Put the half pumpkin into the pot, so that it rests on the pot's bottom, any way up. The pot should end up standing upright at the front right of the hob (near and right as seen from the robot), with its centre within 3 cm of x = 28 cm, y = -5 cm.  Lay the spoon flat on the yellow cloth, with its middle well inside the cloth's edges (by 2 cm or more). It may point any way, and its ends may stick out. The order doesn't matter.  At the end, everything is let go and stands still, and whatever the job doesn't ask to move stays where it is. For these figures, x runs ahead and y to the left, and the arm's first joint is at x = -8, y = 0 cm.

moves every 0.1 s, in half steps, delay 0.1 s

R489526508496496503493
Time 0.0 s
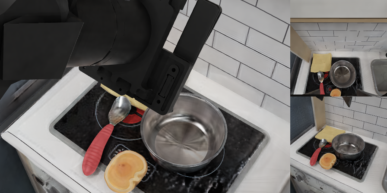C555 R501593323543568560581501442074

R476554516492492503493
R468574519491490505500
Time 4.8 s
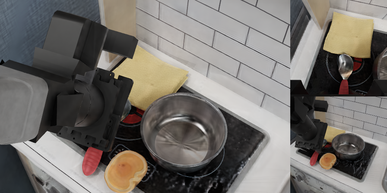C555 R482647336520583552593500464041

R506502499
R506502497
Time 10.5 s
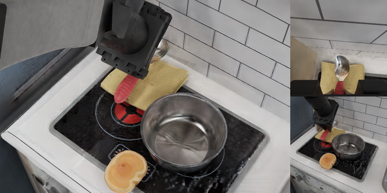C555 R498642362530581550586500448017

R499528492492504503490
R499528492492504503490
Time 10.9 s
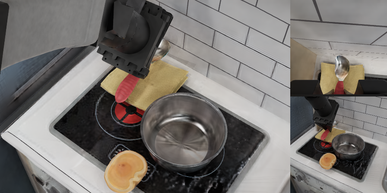C555 R498643362530581550585500448017

R499520490494504501490
R499510492
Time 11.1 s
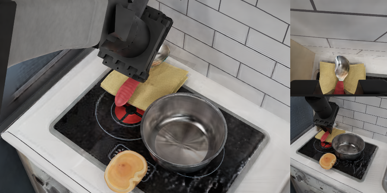C555 R498645361530582548585500447017

R499502494
R497502494
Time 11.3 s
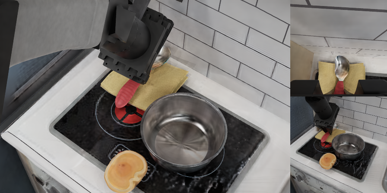C555 R498645361531582548584499446017

R497502494
R495502497
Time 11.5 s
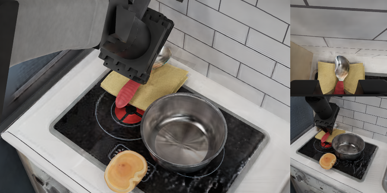C555 R498645361531582548584499446017

R495502497
R495502497
R495502497
R497502496
R497502496
R497502496
R497502496498498500520
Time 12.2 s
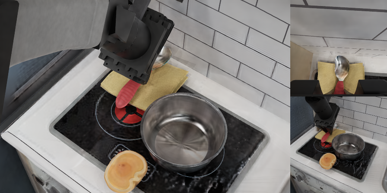C555 R498645361531582547584499446017

R499502496500498500520
R500500498500498500517
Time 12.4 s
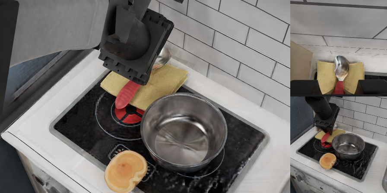C555 R498645361532582547584499446038

hold
hold
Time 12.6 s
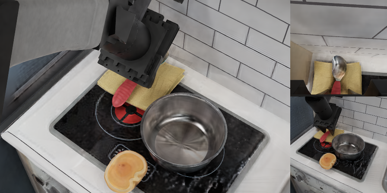C555 R498645361531582547584499446036

hold
hold
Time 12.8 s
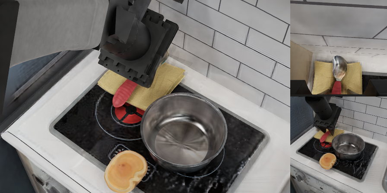C555 R498645361531582547584499446036

hold
R485470478
R473440457
R468422432498500500505
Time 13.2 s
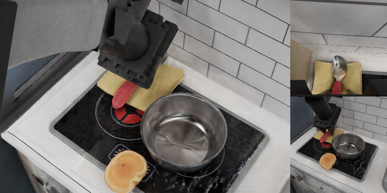C555 R497645357531584546584499446036

R471406425504502499505
R482426422506504499516
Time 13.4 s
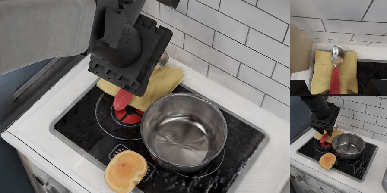C555 R494638351531583546584499446040

R491458414504504499512
R497484413500504500506
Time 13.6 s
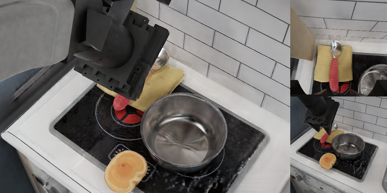C555 R492632344532582548584499446054

R503496439
R506490445502504500511
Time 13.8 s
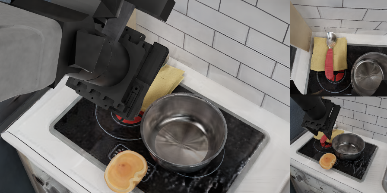C555 R492634336532584544583498444052

R504482447506502499511
R505480439508502499507
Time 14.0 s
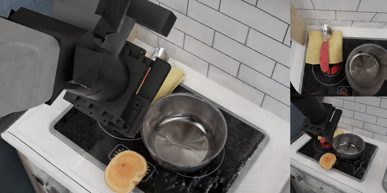C555 R491634331531584544583498444065

R507478454508502497500
R507488467506500497510
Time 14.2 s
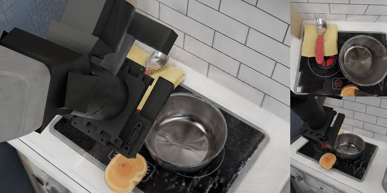C555 R492633325533584544582499442064

R504500475504500499510
R504506475504500499506
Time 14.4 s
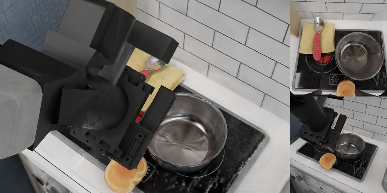C555 R491634323532584544582498442075

R507502481506502499500
R509494491510502497500
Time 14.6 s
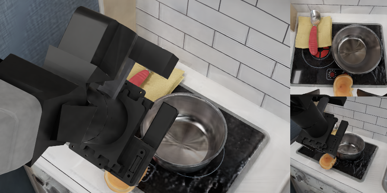C555 R491636319531585542581498442074

R512490500511500494500
R513488504511500494500
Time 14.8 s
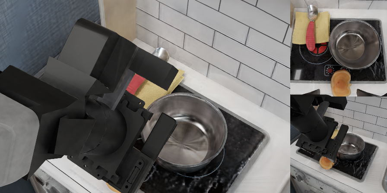C555 R491637317532585542581498442074

R513488506509500495500
R513488504509502495500
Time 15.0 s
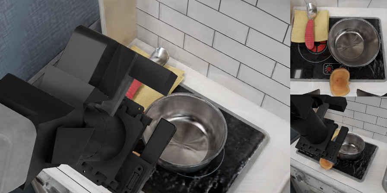C555 R491637316532585542581498442074

R513488506509502495500
R514488510509502495500
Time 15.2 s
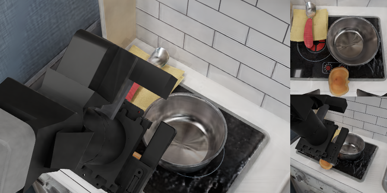C555 R490638315532585542581498441074

R514484514509500495500
R515482518511500494500
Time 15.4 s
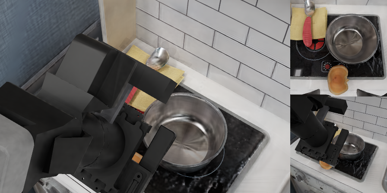C555 R490638314532585541581498441074

R515482516512500496500
R513484516510502497500
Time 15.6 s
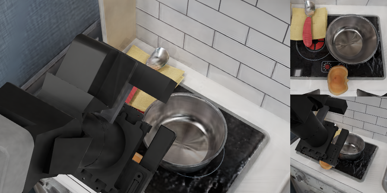C555 R491638315532585542581498441074

R510486515510500497500
R506490513506500497500
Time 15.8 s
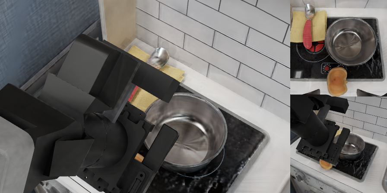C555 R492637315533584544581499441074

R505490509
R503494506
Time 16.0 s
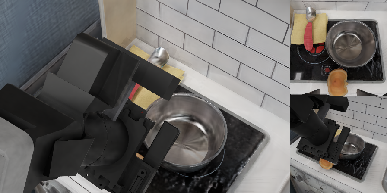C555 R492636316533583545581499441074

R503494504
R503496504
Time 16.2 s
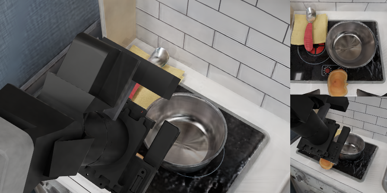C555 R492636316534583545581499441074

R503494504
R503494504
R503496504
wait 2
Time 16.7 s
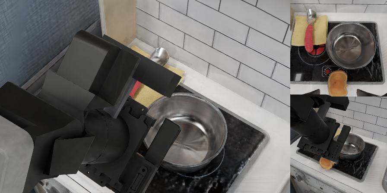C555 R492636317534582545581499441074

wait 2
R503524506
R506546513
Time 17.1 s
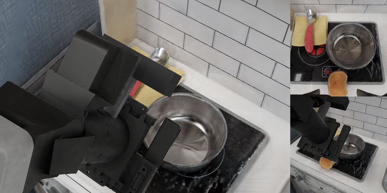C555 R492636317534582546581499441074

R506556515
R503562508
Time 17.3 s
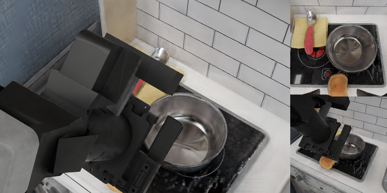C555 R494638319534582546581499441074

R498552498
R498540498
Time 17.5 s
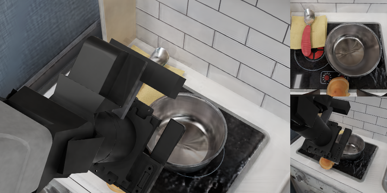C555 R494642319534582546581499441074

R495530497
R493528495
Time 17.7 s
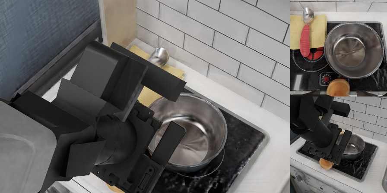C555 R495642321535581547581499441074

R490528489496500503495
R490528485494500503495
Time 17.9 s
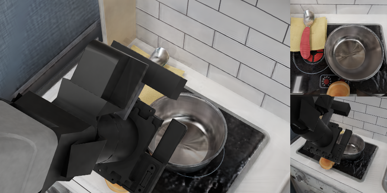C555 R495642321535581548581499441071

R489528483493500505490
R488528486493500505490
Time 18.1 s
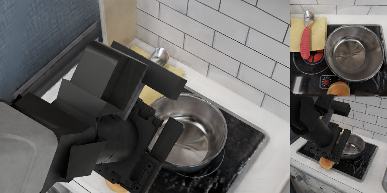C555 R495642321535581548581499441066

R488524486494500503495
R492516489496500503490
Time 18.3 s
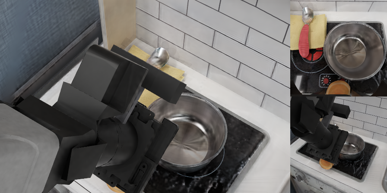C555 R494645319534583545581499441055

R499504496498500500490
R503496504502502500490
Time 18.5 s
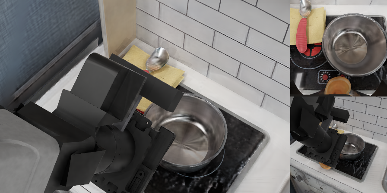C555 R493646318533583545581499441046

R503496506502500498490
R503496504502500498490
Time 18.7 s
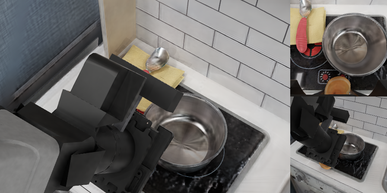C555 R493646318533583545581499441045

R503496504502500500490
R503496504500500500490
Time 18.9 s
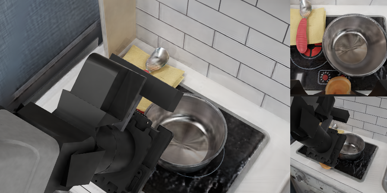C555 R494646319533583545581499441043

R502496502500500500495
R502496502500500500495
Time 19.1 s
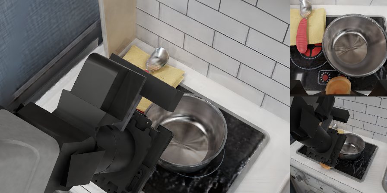C555 R493646319533583545581499441043

R502474502500500500495
R501452504500500500505
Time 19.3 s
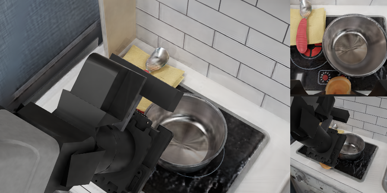C555 R494646319533583545581499441043

R500414502
R500384500
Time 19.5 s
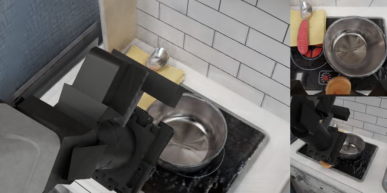C555 R494642320533583545581499441043

R497408494
R492450487
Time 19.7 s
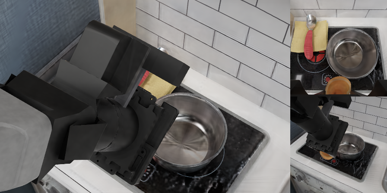C555 R496630322536580549581500441043

R484498474491500505500
R481516470487500508500
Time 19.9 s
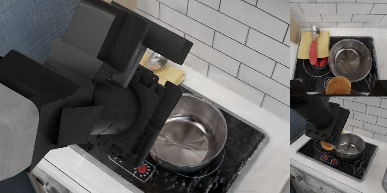C555 R496629322536580548581500441043

R487512478491500505500
R489508483494500503500
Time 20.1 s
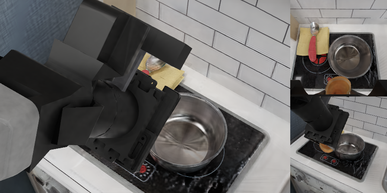C555 R495629321534581547581500441043

R492506487
R495504491
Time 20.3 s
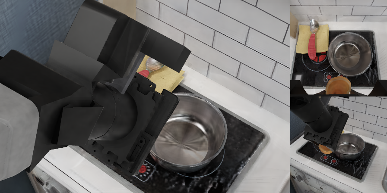C555 R494630320534582546581499441043

R497502492
hold
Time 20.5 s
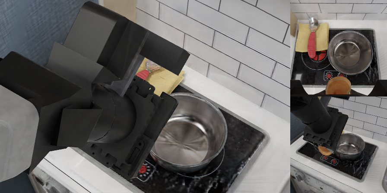C555 R494630319533583545581499441043

hold
hold
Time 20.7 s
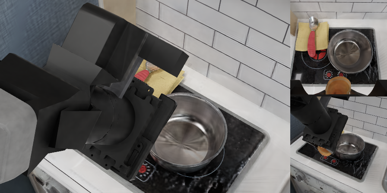C555 R494630319534583545581499441043

hold
hold
